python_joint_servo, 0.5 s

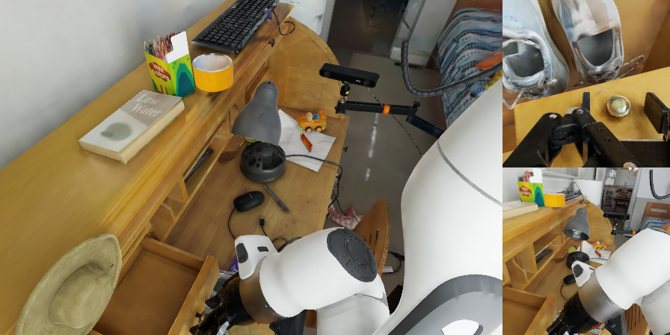R joints 41 20 2 -144 28 204 13, 489 344 193, 56 28 -78, -8 95 29, 56. Camera 341 440 776, 30 -61 -74, -90 -44 0
arm.servo_j([0.724, 0.343, 0.033, -2.505, 0.486, 3.567, 0.230])
arm.gripper.move(0.056)

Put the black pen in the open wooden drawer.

arm.servo_j([0.721, 0.202, 0.047, -2.677, 0.495, 3.576, 0.248])
arm.gripper.move(0.055)
